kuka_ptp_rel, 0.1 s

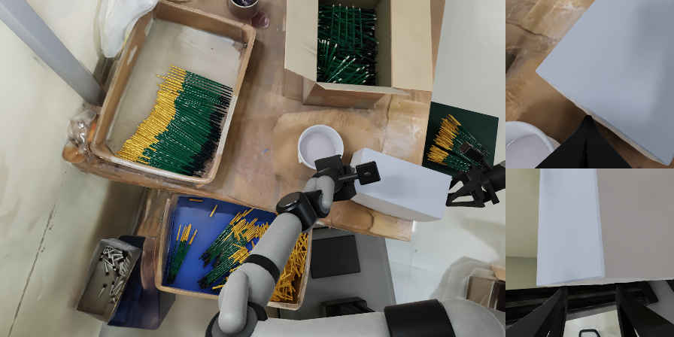R joints -9 71 -40 -114 52 40 -57, 242 -136 63, -26 84 -47, 48 -31 -82, 40. L joints -23 68 -63 -112 12 -4 -20, 342 90 64, 24 -73 -64, -97 -16 -19, 0. Camera 242 398 940, 15 -8 -98, -14 -99 6

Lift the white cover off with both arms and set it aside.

R: PTP_REL {A1 0.01, A2 0.15, A3 -0.02, A4 -0.12, A5 0.08, A6 -0.06, A7 0.04}
R: GRIP(40.3)
L: PTP_REL {A1 -0.13, A2 -0.07, A3 0.11, A4 0.09, A5 0.16, A6 0.05, A7 -0.23}
